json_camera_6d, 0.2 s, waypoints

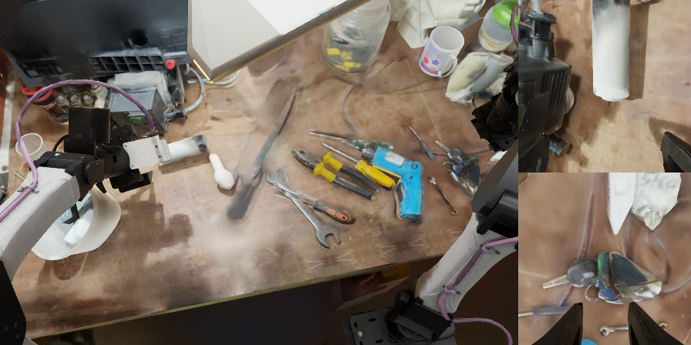R 503 -69 855, 25 36 90, 38 82 -43, 30. L -251 -36 839, 23 -13 96, 30 95 6, 74. Camera 857, 0 -45 -90
{"right": {"position": [0.503, -0.069, 0.855], "rotation": [0.891, -0.448, -0.069, 0.379, 0.820, -0.428], "gripper": 0.030}, "left": {"position": [-0.251, -0.036, 0.839], "rotation": [0.925, -0.280, -0.256, 0.304, 0.951, 0.058], "gripper": 0.074}}

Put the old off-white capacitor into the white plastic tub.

{"right": {"position": [0.502, -0.076, 0.838], "rotation": [0.886, -0.457, -0.084, 0.387, 0.826, -0.409], "gripper": 0.031}, "left": {"position": [-0.251, -0.036, 0.839], "rotation": [0.925, -0.280, -0.256, 0.304, 0.951, 0.058], "gripper": 0.074}}
